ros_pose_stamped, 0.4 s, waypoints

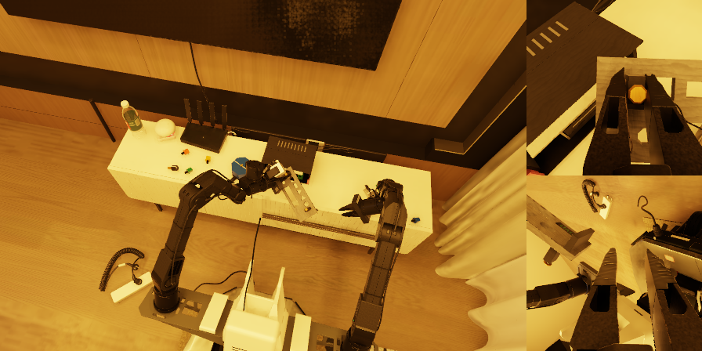R 401 -230 119, -5 73 -68, -35 -65 -68, 17. L 486 14 162, 68 -66 -32, -73 -66 -18, 10. Camera -202 -51 1320, 49 12 -86, 24 -97 1
right_pose: {position: {x: 0.4005, y: -0.2300, z: 0.1190}, orientation: {x: -0.903, y: 0.150, z: 0.095, w: 0.391}}
right_gripper: {position: 0.0173}
left_pose: {position: {x: 0.4857, y: 0.0136, z: 0.1625}, orientation: {x: 0.719, y: -0.377, z: 0.560, w: 0.168}}
left_gripper: {position: 0.0102}

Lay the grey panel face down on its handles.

right_pose: {position: {x: 0.4106, y: -0.2744, z: 0.1086}, orientation: {x: -0.949, y: -0.013, z: -0.027, w: 0.313}}
right_gripper: {position: 0.0183}
left_pose: {position: {x: 0.4823, y: 0.0490, z: 0.1341}, orientation: {x: 0.849, y: -0.251, z: 0.447, w: 0.127}}
left_gripper: {position: 0.0000}
